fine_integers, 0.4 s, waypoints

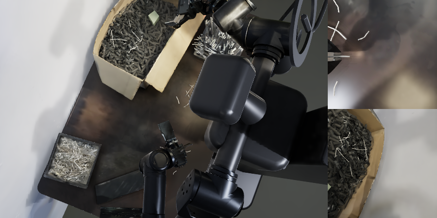R 355 -325 266, 79 23 -58, 26 -97 -2, 107. L 120 153 39, 0 0 -100, -72 -69 0, 2. Camera 151 194 1356, 6 -15 -99, -93 -38 0
35477,-32537,26596,-26491,-3367,-13692,10660,11953,15345,3882,-28839,12364,-7,213

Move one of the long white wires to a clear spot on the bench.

35477,-32537,26596,-26491,-3367,-13692,10660,18124,5553,4346,-30646,6768,-36,0
